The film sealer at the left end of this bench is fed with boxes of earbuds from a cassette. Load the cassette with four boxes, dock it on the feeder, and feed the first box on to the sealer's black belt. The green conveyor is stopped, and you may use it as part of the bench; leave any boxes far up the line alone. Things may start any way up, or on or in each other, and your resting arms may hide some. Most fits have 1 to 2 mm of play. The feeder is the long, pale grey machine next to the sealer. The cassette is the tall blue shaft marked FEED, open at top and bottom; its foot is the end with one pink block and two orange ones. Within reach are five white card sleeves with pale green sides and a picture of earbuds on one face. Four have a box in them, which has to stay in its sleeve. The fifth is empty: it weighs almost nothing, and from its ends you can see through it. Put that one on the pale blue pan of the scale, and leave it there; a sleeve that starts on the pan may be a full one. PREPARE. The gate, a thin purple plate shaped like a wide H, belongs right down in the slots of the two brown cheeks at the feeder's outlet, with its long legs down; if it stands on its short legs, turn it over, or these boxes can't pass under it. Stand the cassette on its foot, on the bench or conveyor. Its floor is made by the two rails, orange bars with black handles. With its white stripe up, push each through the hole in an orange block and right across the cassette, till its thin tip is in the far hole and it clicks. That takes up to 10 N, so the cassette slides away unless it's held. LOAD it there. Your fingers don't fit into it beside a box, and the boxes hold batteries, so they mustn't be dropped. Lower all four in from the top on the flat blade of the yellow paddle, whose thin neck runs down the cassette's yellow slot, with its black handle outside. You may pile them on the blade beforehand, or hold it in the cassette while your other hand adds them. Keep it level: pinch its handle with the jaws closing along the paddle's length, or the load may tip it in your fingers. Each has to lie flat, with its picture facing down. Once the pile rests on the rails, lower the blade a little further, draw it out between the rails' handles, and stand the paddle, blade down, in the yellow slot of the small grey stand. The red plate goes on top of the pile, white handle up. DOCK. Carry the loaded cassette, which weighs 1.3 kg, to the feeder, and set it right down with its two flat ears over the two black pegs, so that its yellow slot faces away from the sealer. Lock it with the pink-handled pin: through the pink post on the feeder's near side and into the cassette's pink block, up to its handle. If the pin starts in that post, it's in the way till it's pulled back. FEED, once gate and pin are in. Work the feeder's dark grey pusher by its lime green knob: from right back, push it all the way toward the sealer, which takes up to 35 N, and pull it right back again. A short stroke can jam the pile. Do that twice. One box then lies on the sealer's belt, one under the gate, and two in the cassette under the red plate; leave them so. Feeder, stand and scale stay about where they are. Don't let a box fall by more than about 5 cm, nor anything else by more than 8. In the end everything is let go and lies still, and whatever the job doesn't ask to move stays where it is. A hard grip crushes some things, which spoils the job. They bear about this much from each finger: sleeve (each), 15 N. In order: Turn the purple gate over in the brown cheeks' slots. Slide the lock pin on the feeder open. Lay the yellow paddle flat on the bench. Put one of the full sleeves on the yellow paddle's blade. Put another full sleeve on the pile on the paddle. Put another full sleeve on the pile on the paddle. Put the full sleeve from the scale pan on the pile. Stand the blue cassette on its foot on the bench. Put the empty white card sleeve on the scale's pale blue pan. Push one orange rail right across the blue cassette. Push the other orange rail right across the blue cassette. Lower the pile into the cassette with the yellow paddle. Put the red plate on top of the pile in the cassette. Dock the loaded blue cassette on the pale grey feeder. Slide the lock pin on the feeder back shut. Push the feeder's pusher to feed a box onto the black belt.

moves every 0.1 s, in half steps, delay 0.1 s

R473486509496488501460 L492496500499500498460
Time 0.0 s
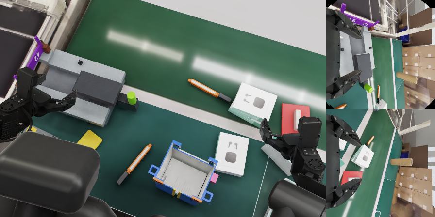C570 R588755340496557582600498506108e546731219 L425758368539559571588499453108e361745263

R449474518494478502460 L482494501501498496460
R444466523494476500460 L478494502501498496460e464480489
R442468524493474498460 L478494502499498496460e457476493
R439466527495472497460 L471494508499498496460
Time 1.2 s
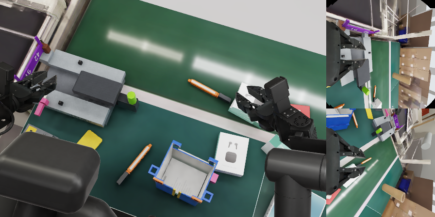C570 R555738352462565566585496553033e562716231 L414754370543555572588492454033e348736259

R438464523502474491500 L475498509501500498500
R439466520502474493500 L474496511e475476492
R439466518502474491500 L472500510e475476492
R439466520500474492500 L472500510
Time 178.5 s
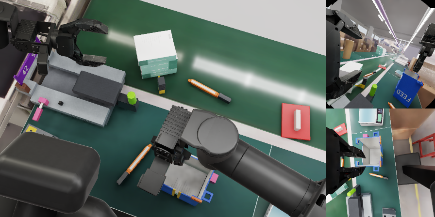C570 R503740304501600500410501543031e572667252 L466732380598515491483593469108e350693339

R495510497e499492502 L474500464511516493500
R494512500e497490505 L465500447514524492500
R498508501 L470502458511520493500
R498508501 L471498462511518493500
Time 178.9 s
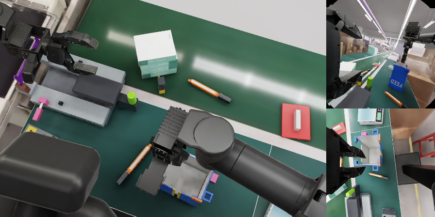C570 R502742304501600499410501543031e572667253 L460733371597513478483596479108e350693339

R496510501 L463498448514526492500
R496510499 L468496457511520493500
R494510500 L467488463508520492500
R494512500 L461488455508524492500e499486502
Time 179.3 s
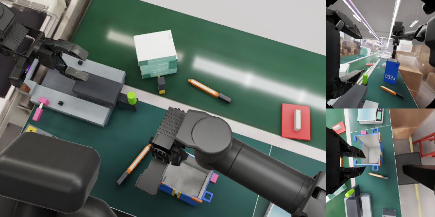C570 R502743304501600499410501543031e571667254 L452733362592511463485598491108e350693339

R496510499 L465486462508522492500e497482503
R498508499 L470484467509518494500
R498506499 L474482474505514495500
R498506499 L480482480503510495500
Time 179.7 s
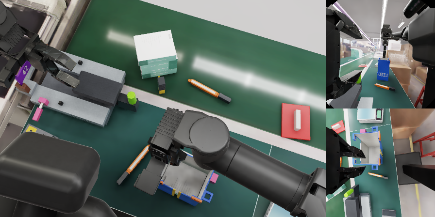C570 R501745305501600499410501543031e571667255 L445731354587509451489599498108e350691339

R498504501 L486484485503508497500
L488488487503508497500
R498502501 L491488488503506495500
R498504501 L491490490501506496500e496480501
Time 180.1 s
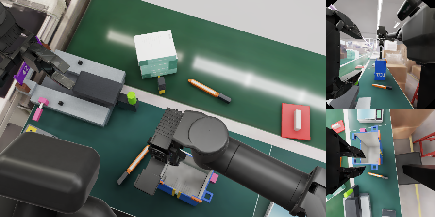C570 R501745305501600499410501543031e571667256 L442729352584509447491600501108e349690339

L489490490501506498500e497478503
L492494492504506499500
L494492493
L497494495
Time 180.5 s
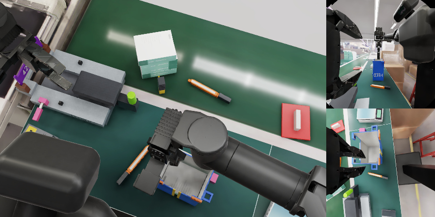C570 R500746305501600499410501543031e571667256 L439728350582508443492600502108e349687339

L499496498
L502496499
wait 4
R500522500
R500542500
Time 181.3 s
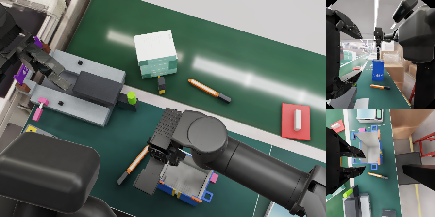C570 R500747305501600500410501543031e571667256 L439728349582508443492600503108e348687339

R500532494
R500528494
R499530498
R499532496
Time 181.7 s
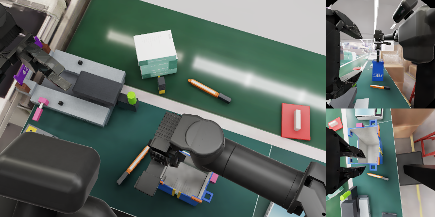C570 R501753305501600500410501543031e571669257 L439727349582508443492600503108e348687339

R499518496
R499516498
R500516500
R499516498e501514498
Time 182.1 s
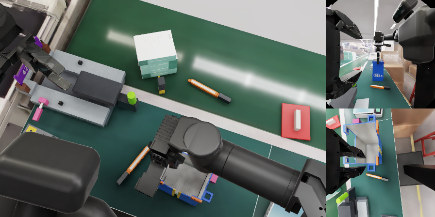C570 R500757305501600499410501543031e571671258 L439727349582508443492600503108e348687339

R499514498499500502500e501514498
R499514498
R502514499
R499512498
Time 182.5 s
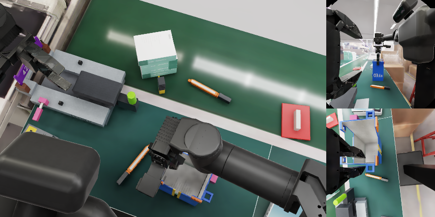C570 R500760305500600499410500543031e571673259 L439727349582508443492600503108e348687339

R499506498
hold
hold
hold
R500500500500498500470
